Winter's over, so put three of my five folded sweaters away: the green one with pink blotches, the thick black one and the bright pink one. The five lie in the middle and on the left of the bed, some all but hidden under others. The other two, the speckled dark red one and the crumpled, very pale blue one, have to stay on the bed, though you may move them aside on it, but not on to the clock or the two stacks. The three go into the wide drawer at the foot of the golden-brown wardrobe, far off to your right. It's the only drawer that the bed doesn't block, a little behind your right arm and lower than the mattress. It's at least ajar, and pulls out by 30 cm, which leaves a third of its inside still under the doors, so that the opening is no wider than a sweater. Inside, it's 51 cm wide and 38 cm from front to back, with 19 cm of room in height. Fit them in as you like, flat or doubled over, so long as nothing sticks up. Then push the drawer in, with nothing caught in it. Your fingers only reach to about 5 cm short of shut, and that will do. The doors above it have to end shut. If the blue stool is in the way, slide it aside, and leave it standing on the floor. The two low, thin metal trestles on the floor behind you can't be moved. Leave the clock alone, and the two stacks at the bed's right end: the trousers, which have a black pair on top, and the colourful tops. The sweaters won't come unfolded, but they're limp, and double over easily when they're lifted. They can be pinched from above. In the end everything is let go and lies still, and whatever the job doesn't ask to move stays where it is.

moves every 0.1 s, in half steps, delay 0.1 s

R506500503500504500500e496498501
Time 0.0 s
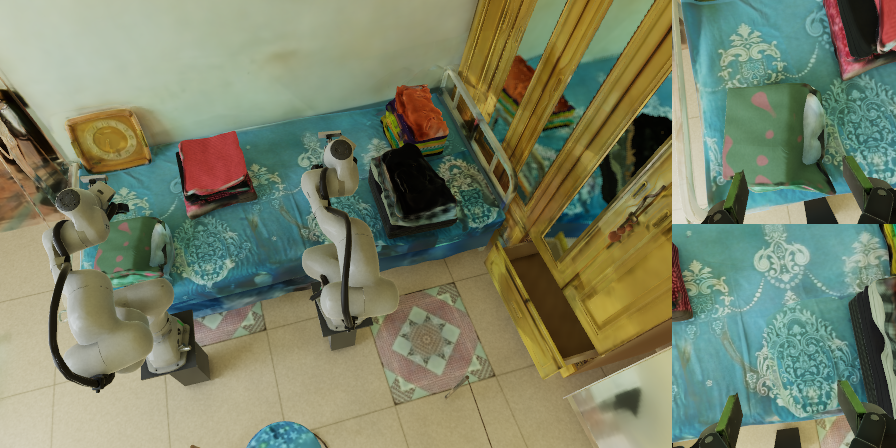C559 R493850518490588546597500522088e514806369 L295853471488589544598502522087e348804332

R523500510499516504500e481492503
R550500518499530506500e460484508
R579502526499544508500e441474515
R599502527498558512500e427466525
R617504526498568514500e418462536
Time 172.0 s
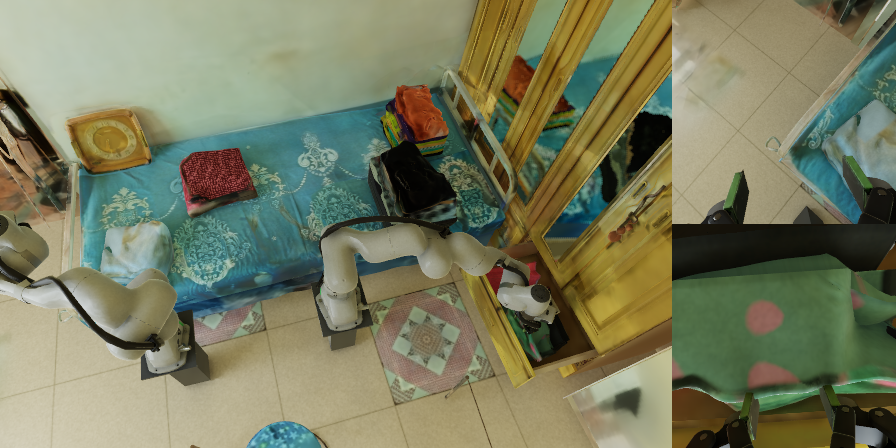C559 R695971406515599502534497406059e582855433 L234835421456587522545500589087e368798351

R484548496
R483550495
R483554495
R480556497
R480558497
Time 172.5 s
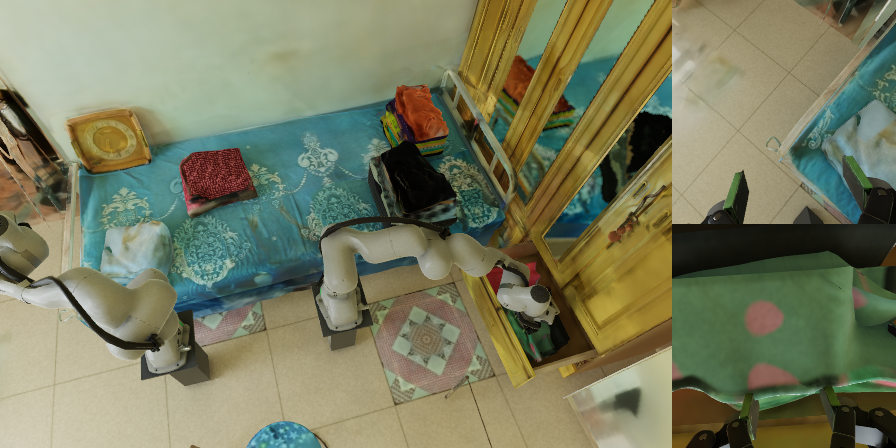C559 R694974406515599502534497406059e582856433 L234835421456587522545500589087e368798351

R498528498
R508500501
R500508500
R498518498
R502512500
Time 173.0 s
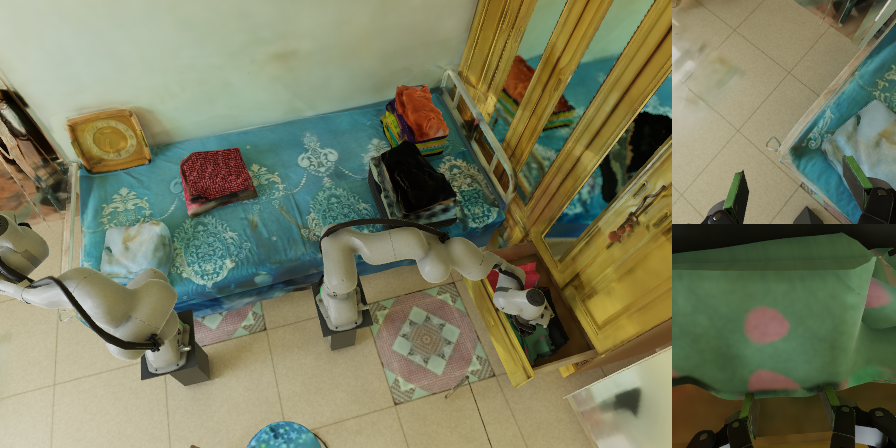C559 R693981406514599502534497406059e582861432 L234835421456587522545500589087e368798351

R502504500
hold
R500504500
R500504500
R500504500
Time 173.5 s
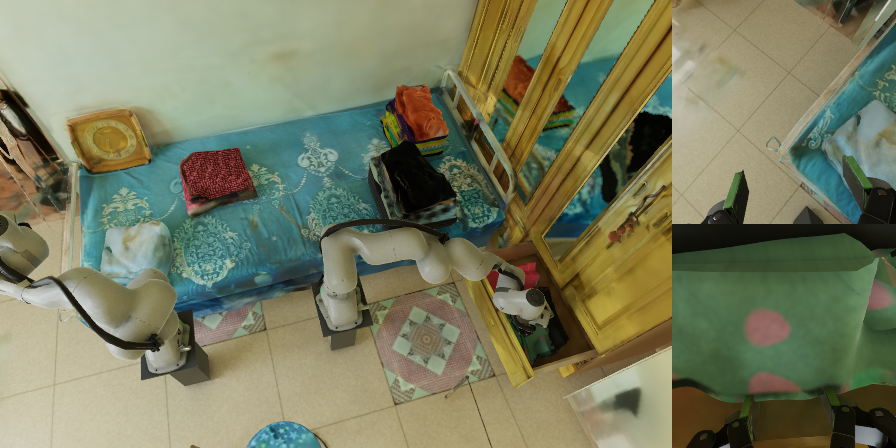C559 R693981406514599502534497406059e582862432 L234835421456587522545500589087e368798351

R500504500
R500504500
hold
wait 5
R502462498
R504426499
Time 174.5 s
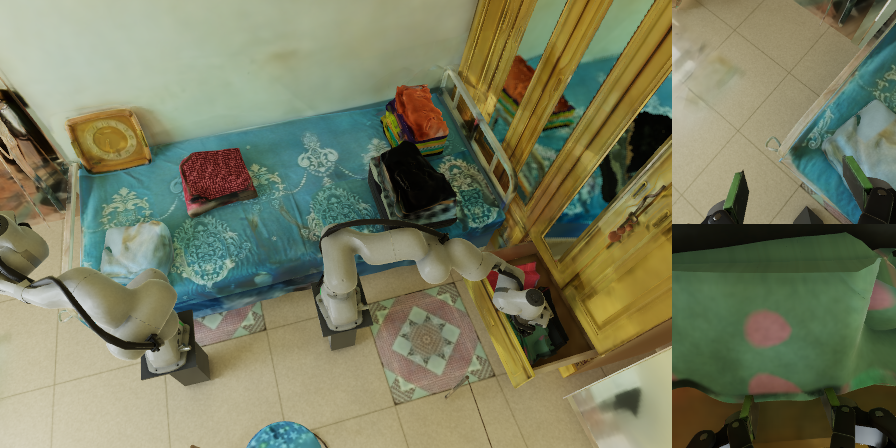C559 R693981406514599501534496406059e582861432 L234835421456587522545500589087e368798351

R508400503
R509404507502500500500
R519444507501500494500
R523474510500500490500
R523492510500500490500
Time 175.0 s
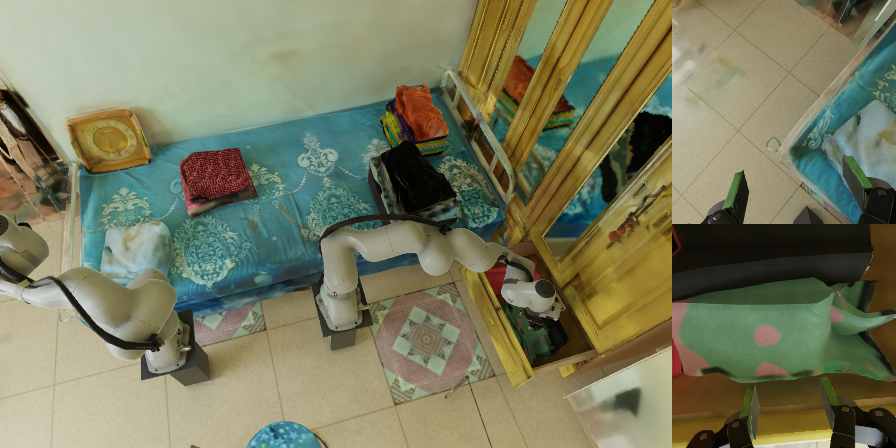C559 R698962406518598501534495406059e581850434 L234835421456587522545500589087e368798351

R519490509501500492500
R515486506501498494500
R513488506
R511492508501500496500
R511492506
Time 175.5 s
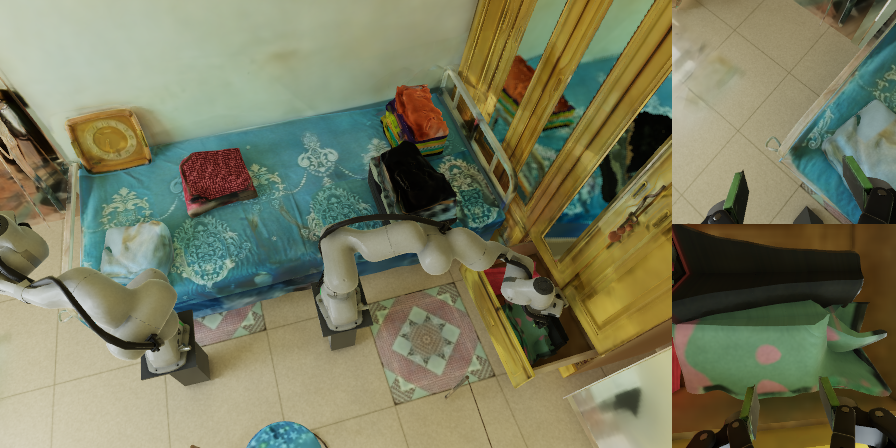C559 R703960408524597500533492406059e581851435 L234835421456587522545500589087e368798351

R512492504501500496500
R509492505
R506494503
hold
hold
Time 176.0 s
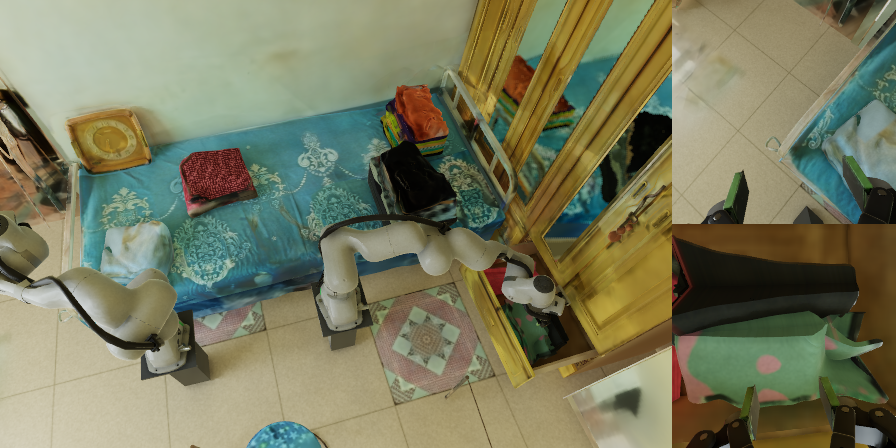C559 R706959409527596500533490406059e582852435 L234835421456587522545500589087e368798351

R496498499
R498496502
R498496502
hold
hold
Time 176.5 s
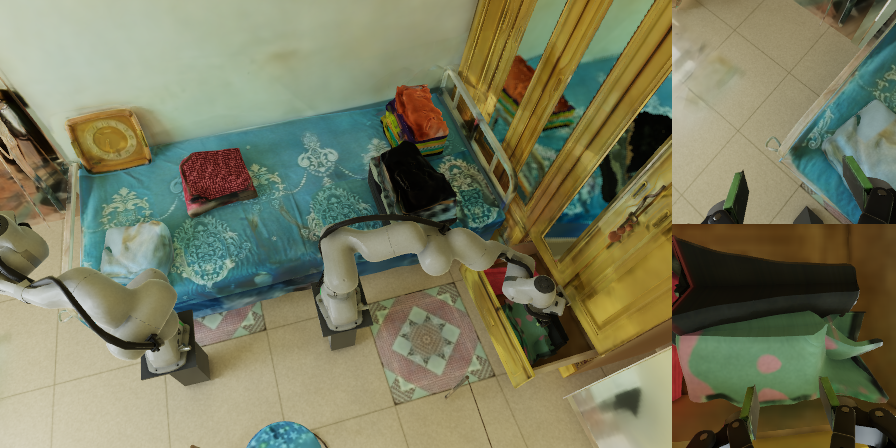C559 R705959409526596500533491406059e582852434 L234835421456587522545500589087e368798351

hold
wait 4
R523516506502500484500
R547532513507498471500
R547546511505498468500
R540544506506500477500
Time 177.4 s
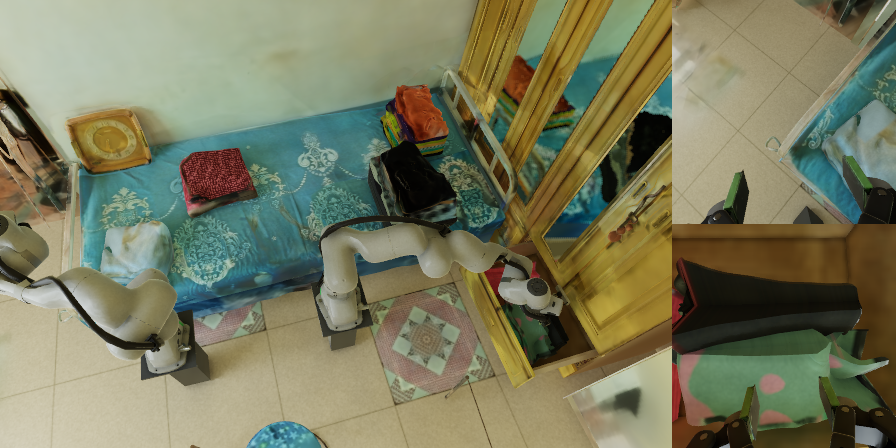C559 R710963411538592503532489406059e582855434 L234835421456587522545500589087e368798351

R525528506504500488500
R510526502
R502518498
R502512500
R502510498
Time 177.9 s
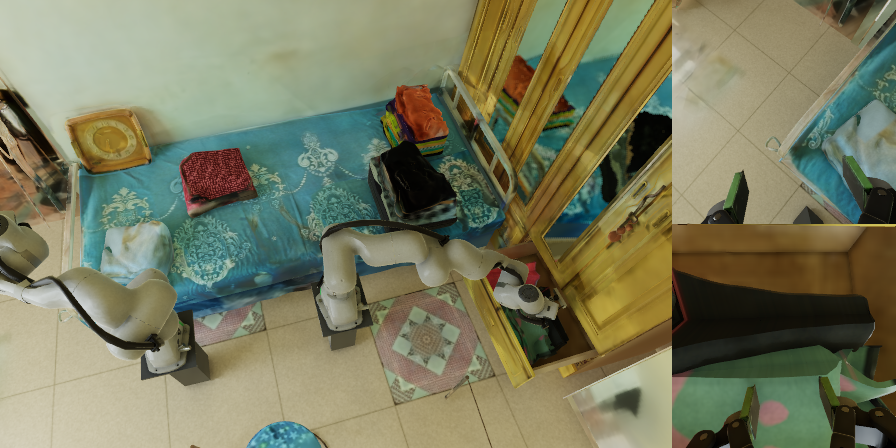C559 R714970411545589505532489406059e582865431 L234835421456587522545500589087e368798351

R502512498
R502510498
R502510500
R502510500
R502512498
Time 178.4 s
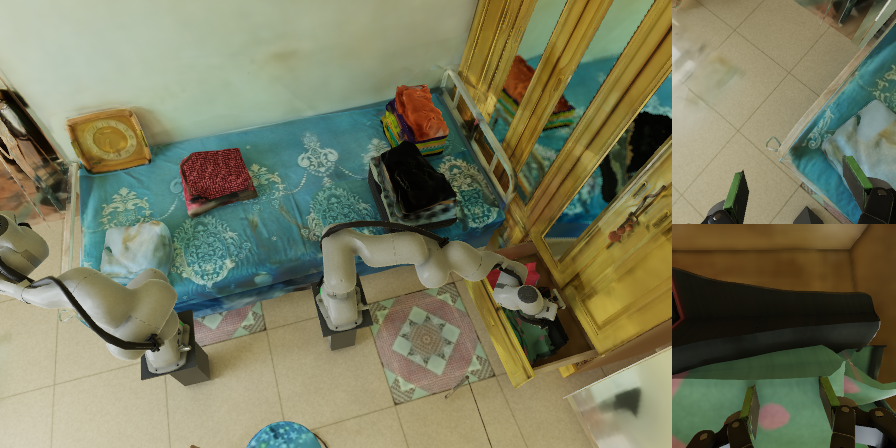C559 R714972412545589505532489406059e582867431 L234835421456587522545500589087e368798351

R503512496
R501512496
R499514496
R499514496
R499516496
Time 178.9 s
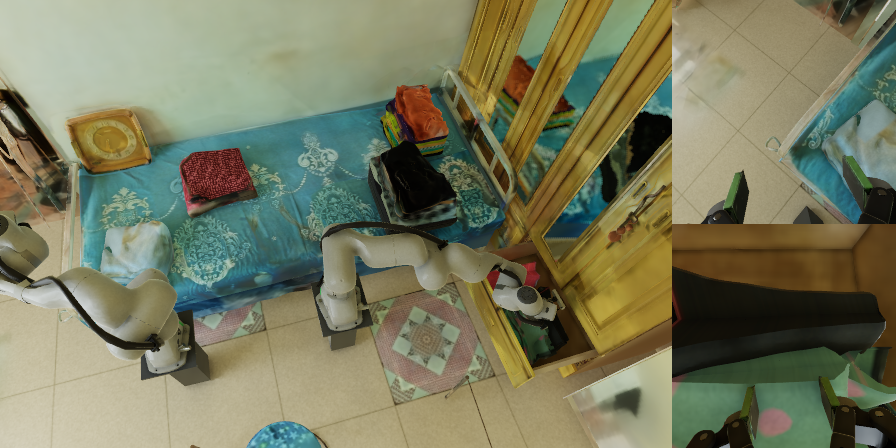C559 R715974412546589505532489406059e581870430 L234835421456587522545500589087e368798351

R499520496
R497522495
R493526495
R491524495
R489524494
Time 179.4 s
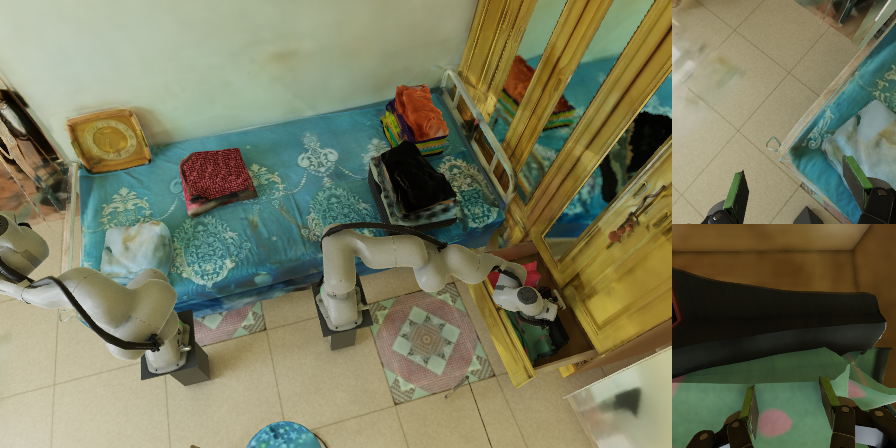C559 R716974412547588505532489406059e581873429 L234835421456587522545500589087e368798351

R489524494
R489524494
R489524494
R487524494
R487524494
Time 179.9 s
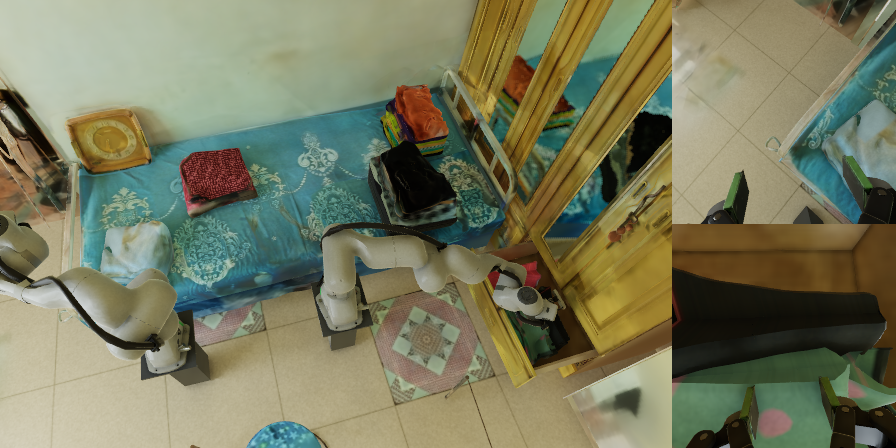C559 R716974412547588505532489406059e581871430 L234835421456587522545500589087e368798351

R487524494
R487524494
R487524494
R487524494
R487524494
R487524494
R475476492
R463430492
R446398506504508503500
R444398524508514501500
R435458530510524503500
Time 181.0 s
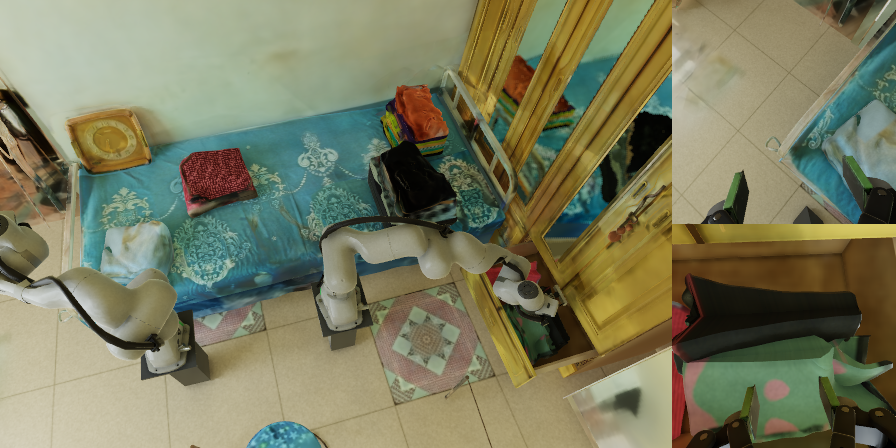C559 R708956413546589505527492404059e581849434 L234835421456587522545500589087e368798351

R435492539516532504500
R464504525510520503500
R467498519508520503500
R460496526516530504500
R443498542517534505500
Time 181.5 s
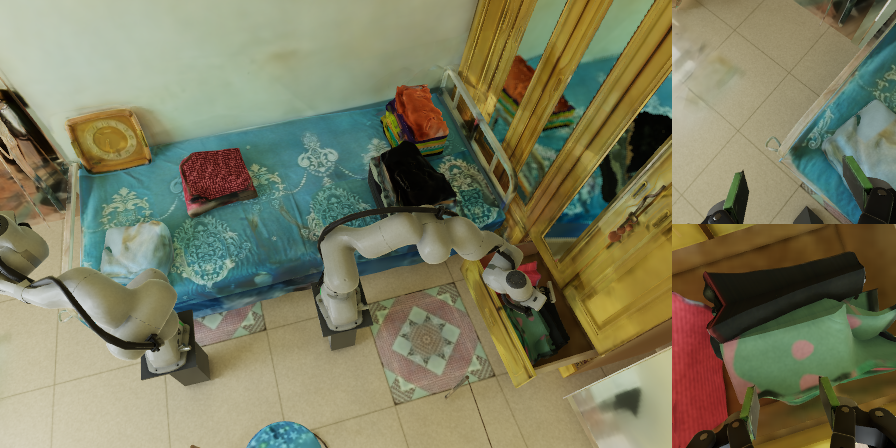C559 R697956420544590505505503400059e577835440 L234835421456587522545500589087e368798351

R447496542516534502500
R450500535516534504500
R450500533516534504500
R450496537517534505500
R450496537518534503500
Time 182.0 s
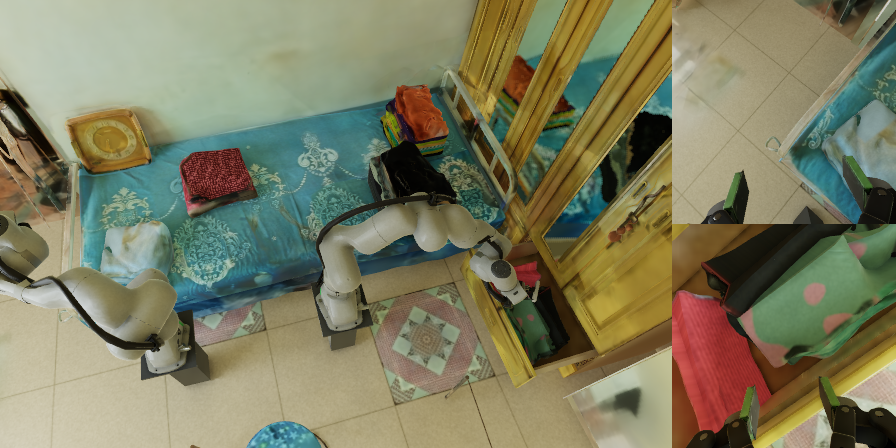C559 R683956431542591506473518405059e573826447 L234835421456587522545500589087e368798351

R452498535518534503500
R452498535516534504500
R452498537516534504500
R452496539516534504500
R450496537518534503500
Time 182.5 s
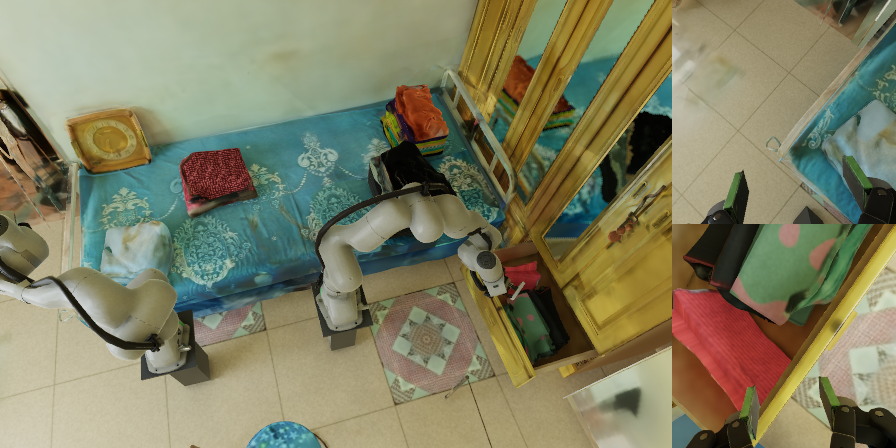C559 R670955441540591507444531423059e568819451 L234835421456587522545500589087e368798351

R450498535517534505500
R452498537518534503500
R452498539517534505500
R449496541518536503500
R448496538517534505500
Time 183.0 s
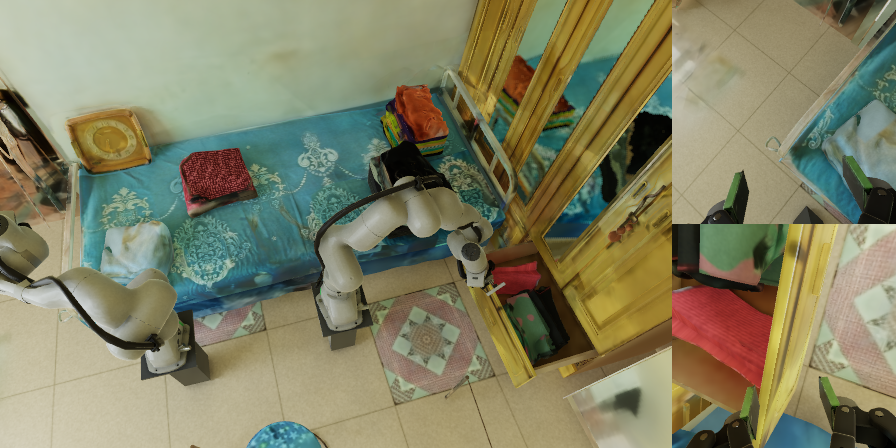C559 R657955451539591510422539450059e564814453 L234835421456587522545500589087e368798351

R452514539516532502500
R456530538516530502500
R474528524510520502500
R498540510502506500500
R510558500
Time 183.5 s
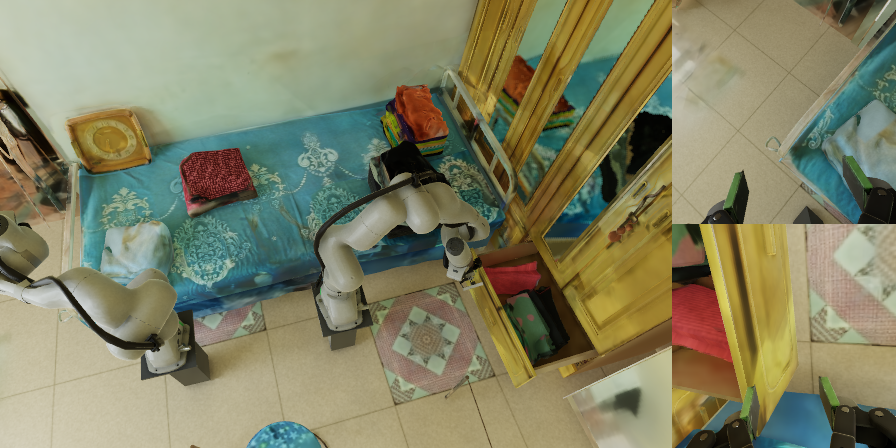C559 R645960460539591511412541475059e563814456 L234835421456587522545500589087e368798351

R510580500
R510554502
R520544503
R524552504
R522562501
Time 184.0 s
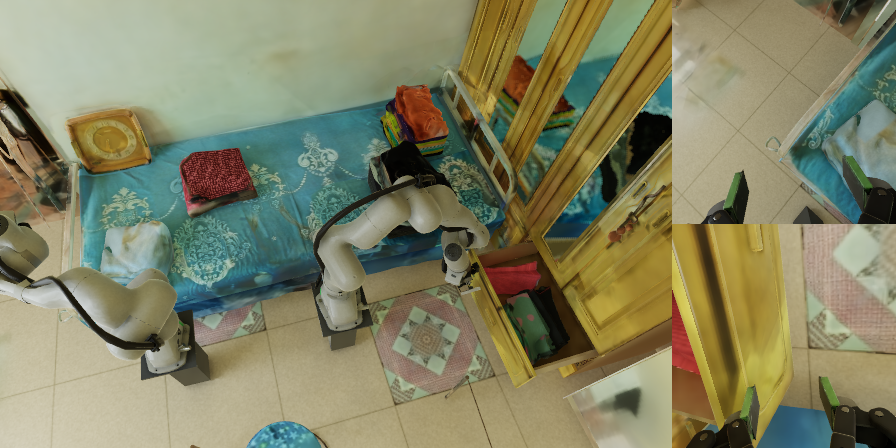C559 R646974461539591511412540475059e567825462 L234835421456587522545500589087e368798351

R526534504e512540512
R535498509501502496500e506514501
R531492507
R522502503
R522504501
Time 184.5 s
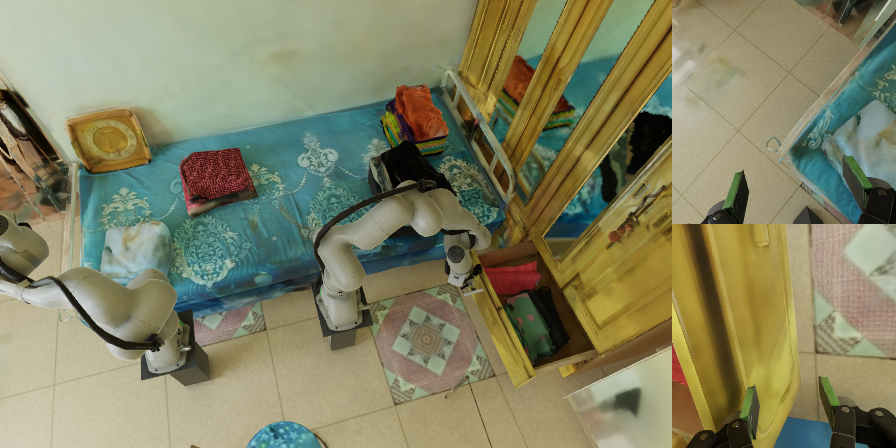C559 R652980462540591511412541476059e570833463 L234835421456587522545500589087e368798351

R522502503
R519502505
R520504503500500498500
R528502504e506514499
R533500507
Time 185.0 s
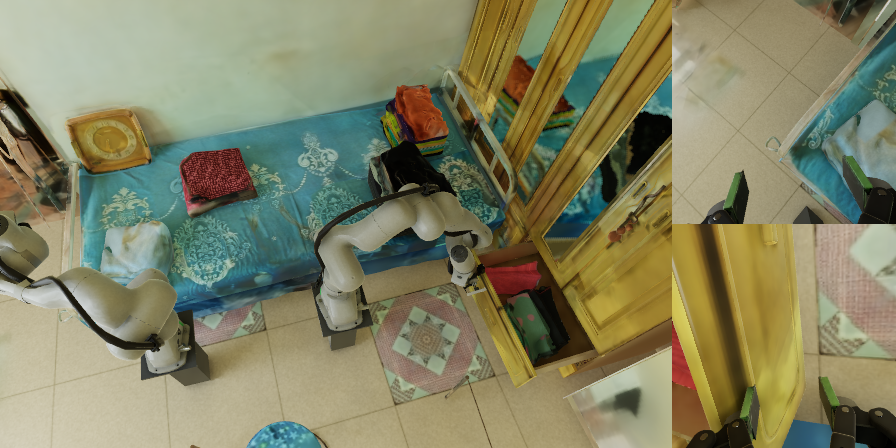C559 R655980463540591511412541476059e572834460 L234835421456587522545500589087e368798351

R539500508
R541500508
R541500508
R541500508
R541500508501502496500
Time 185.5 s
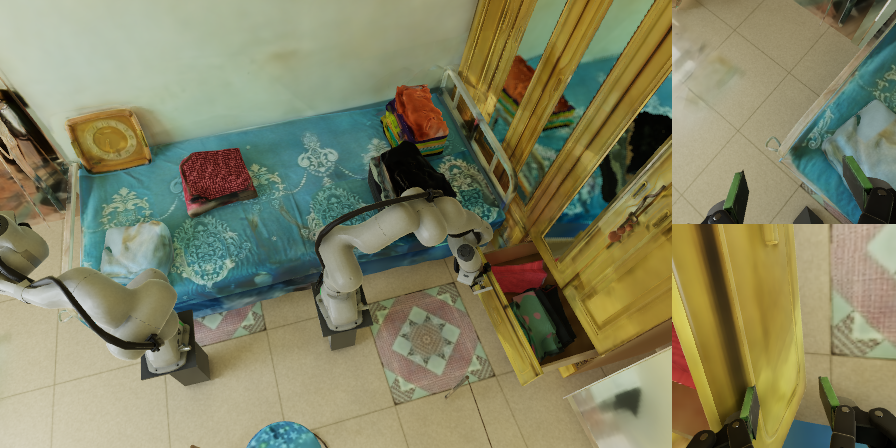C559 R663980465540591511413542475059e574838458 L234835421456587522545500589087e368798351

R545500511
R551500512503500494500
R553498512503500492500
R554498514503500490500
R557498513503500490500
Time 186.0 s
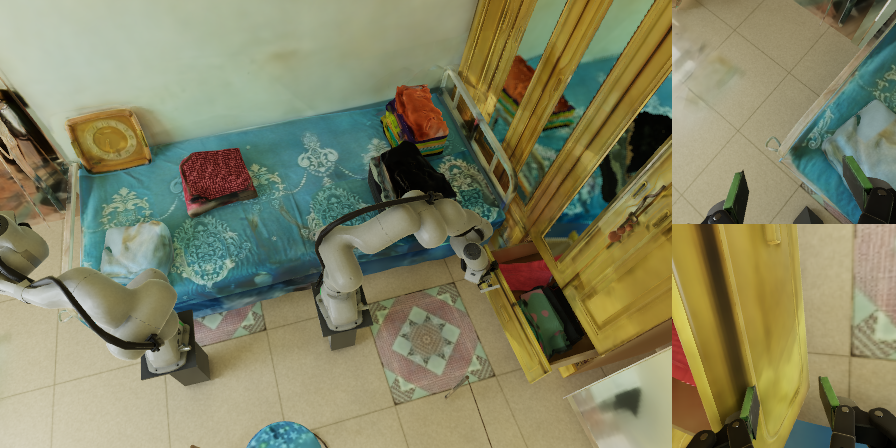C559 R673980468544589512414545476059e575843459 L234835421456587522545500589087e368798351

R562500516502500490500
R566498516502500490500
R568498517502502490500
R568498517503500490500
R566498516503500490500
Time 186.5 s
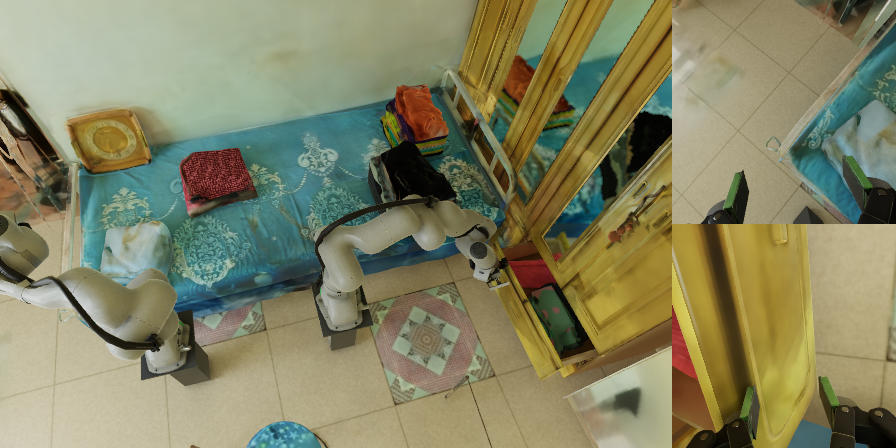C559 R686980471550585514418552477059e575853461 L234835421456587522545500589087e368798351

R566498516503500490500
R566498516502500490500
R564500518502500490500
R564498518503500492500
R558498515503500492500
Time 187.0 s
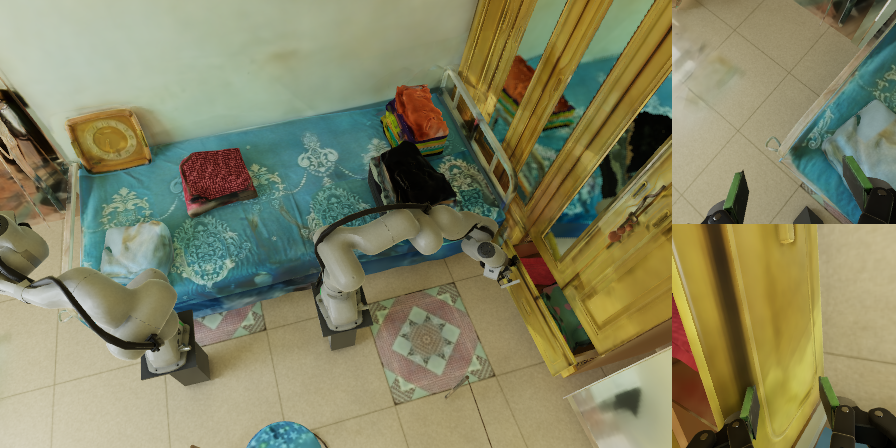C559 R701980475557581515422559479059e575866462 L234835421456587522545500589087e368798351

R539496510
R531498509
R527500508500500498500
R529502509
R523502508
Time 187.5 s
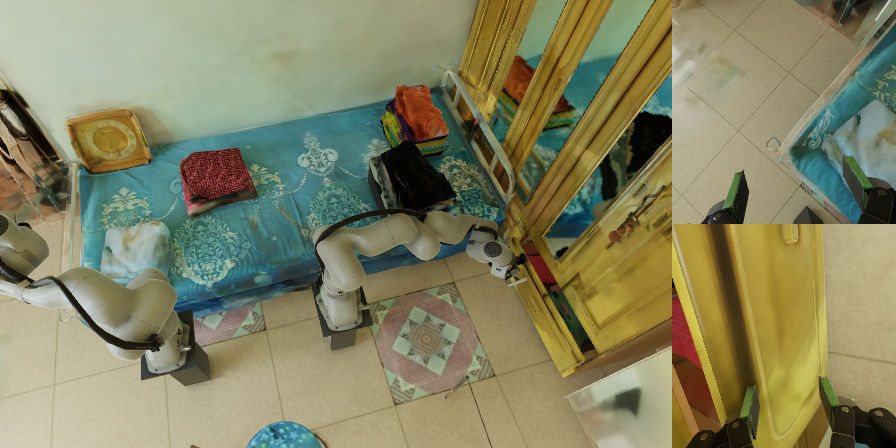C559 R710979478559579516424561479059e574877460 L234835421456587522545500589087e368798351

R517500507502498498500
R517498505
R517498505
R519498505
R517498505
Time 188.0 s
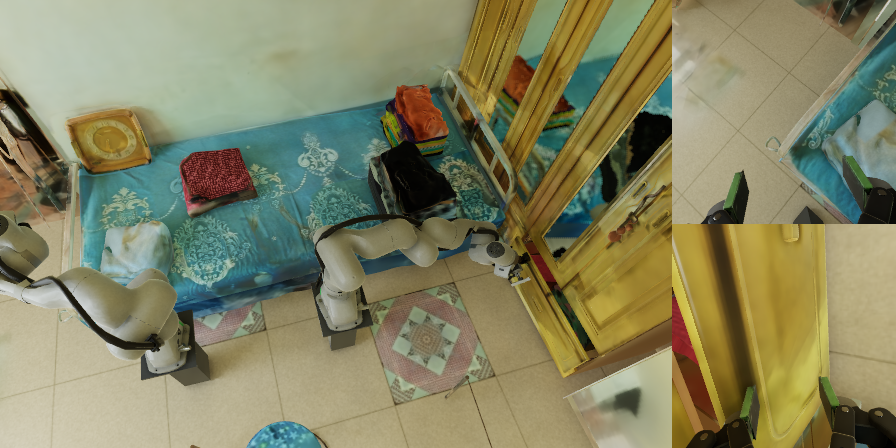C559 R714980479560578517425562480059e573886456 L234835421456587522545500589087e368798351

R516498504500500498500
R508498503
R504498503
R501498504
R501498504
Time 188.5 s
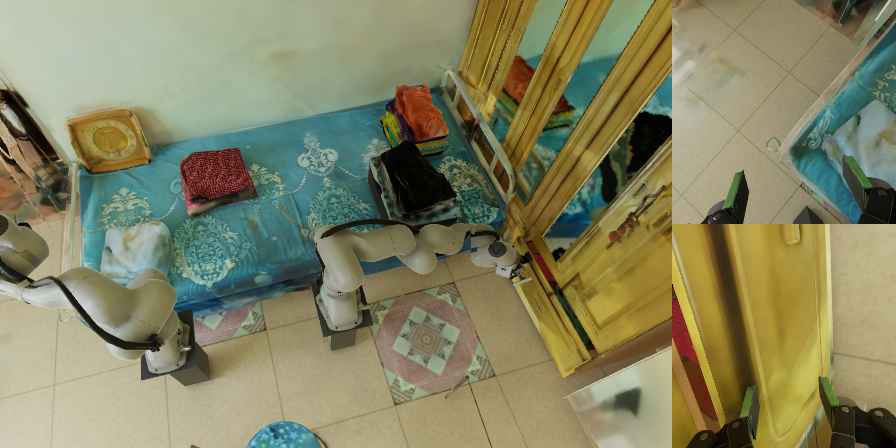C559 R716980479561578517425563480059e572892452 L234835421456587522545500589087e368798351

R501498504
hold
hold
hold
hold
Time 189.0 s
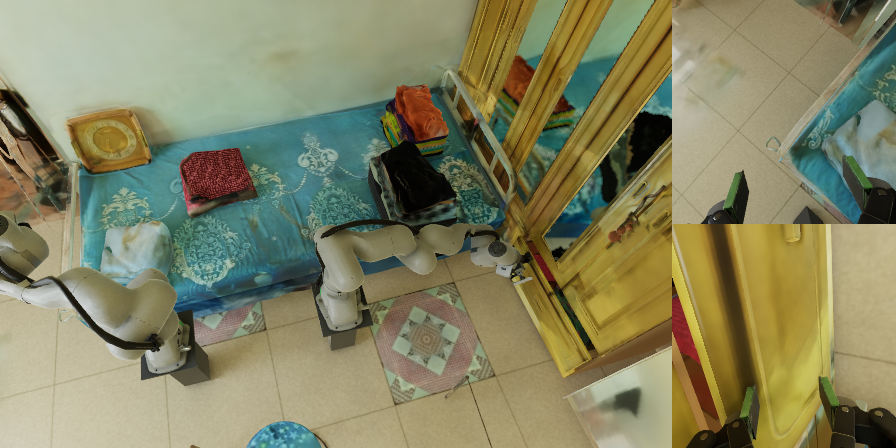C559 R716979479561578517425563480059e572892451 L234835421456587522545500589087e368798351

hold
hold
R500500500500500500529
R500500500500500500529
R500500500500500500526
